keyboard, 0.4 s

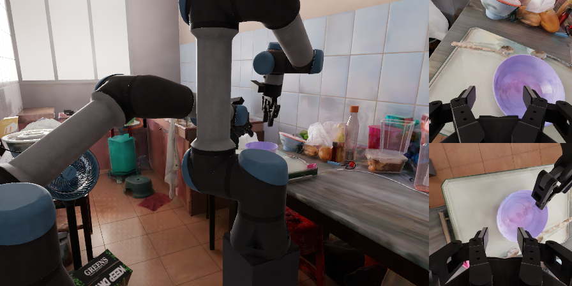R 220 205 1183, -4 98 19, -24 -20 95, 41. L 139 289 1299, 58 75 33, 65 -19 -73, 65. Camera 430, 0 25 97, 100 0 0

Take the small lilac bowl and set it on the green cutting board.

L> x1
